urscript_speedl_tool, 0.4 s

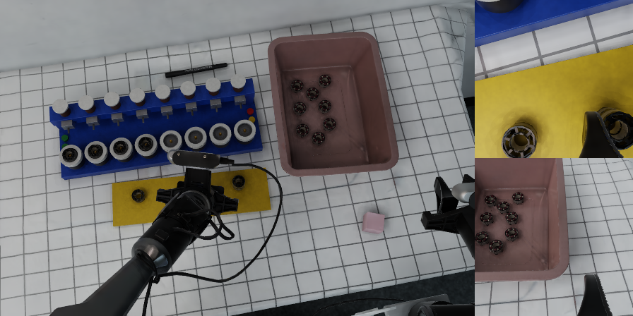R 339 719 184, -6 56 83, 100 -1 8, 37. L -66 892 211, 6 92 39, 99 -1 -14, 34. Camera 953, 0 95 30, 100 0 0

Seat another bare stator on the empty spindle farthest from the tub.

speedl(in_tool([0.000, 0.000, 0.000, 0.00, 0.00, 0.00]), a=5) # right
rq_move(159) # right
speedl(in_tool([-0.001, -0.001, 0.001, 0.00, -0.01, 0.00]), a=5) # left
rq_move(168) # left
